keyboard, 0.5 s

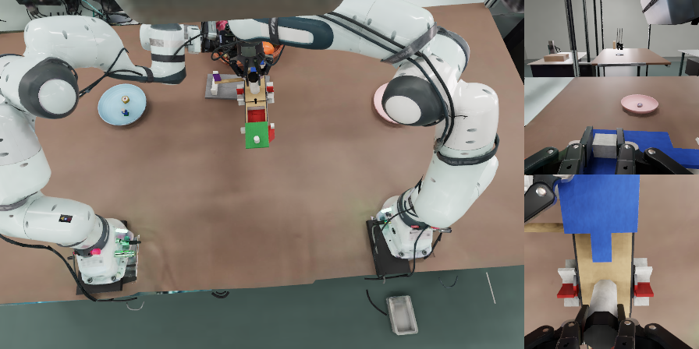R -31 833 621, 6 96 -26, 100 -6 4, 31. L -40 838 781, 96 23 13, 14 0 -99, 25. Camera 1121, 0 94 34, 100 1 0

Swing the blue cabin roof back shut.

R> d5 r1 q4 x31 L> a2 r1 s1 z17
